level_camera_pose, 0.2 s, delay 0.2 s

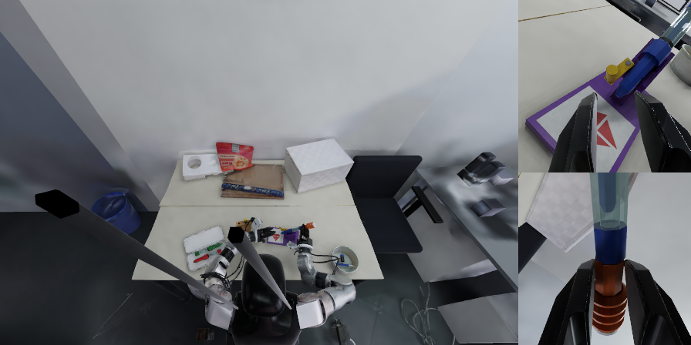R 221 867 418, 15 1 99, -67 -74 11, 17. L 69 943 436, 91 22 36, 42 -46 -78, 23. Camera 1019, 0 75 66, 100 0 0
R555717354515501599433426511017 L517736359591522536542454422023

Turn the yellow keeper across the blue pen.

R558721354515502599433427512000 L517736359591522536542454422022
